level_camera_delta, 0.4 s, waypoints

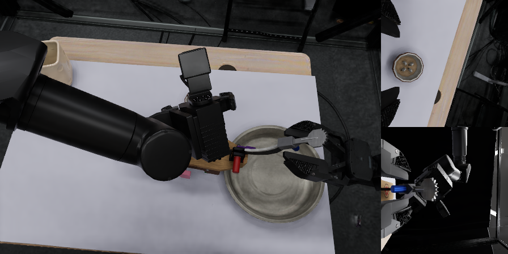R 187 540 206, -94 -29 16, 17 0 99, 34. L 11 642 352, -8 78 63, 97 -8 22, 82. Camera 759, 0 91 41, 100 0 0

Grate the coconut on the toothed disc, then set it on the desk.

R500500500500500500501 L513542514511514509500
